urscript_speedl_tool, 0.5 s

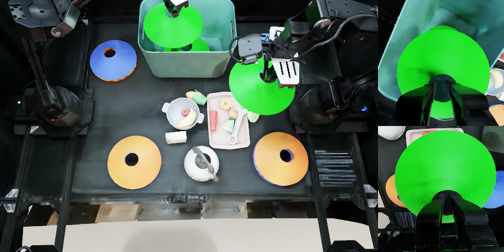R 214 542 311, -12 99 0, -3 0 100, 5. L -43 546 538, 9 99 6, 47 1 -88, 13. Camera 814, 1 95 31, 100 -1 0

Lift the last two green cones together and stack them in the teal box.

speedl(in_tool([0.026, 0.039, 0.003, 0.00, 0.01, 0.10]), a=5) # right
rq_move(72) # right
speedl(in_tool([0.037, -0.001, 0.130, 0.00, -0.01, -0.02]), a=5) # left
rq_move(73) # left
